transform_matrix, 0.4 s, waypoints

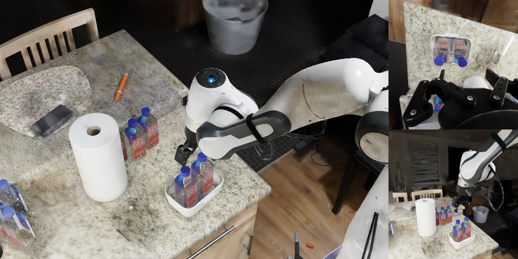R 509 141 265, 17 3 -98, -19 98 -1, 87. Camera -168 702 1365, 51 -43 -75, -64 -77 0
matrix: -0.967 -0.187 0.175 0.509 -0.185 0.982 0.027 0.141 -0.177 -0.007 -0.984 0.265; gripper: 0.087

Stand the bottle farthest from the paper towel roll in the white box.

matrix: -0.968 -0.187 0.168 0.505 -0.184 0.982 0.034 0.142 -0.172 0.002 -0.985 0.266
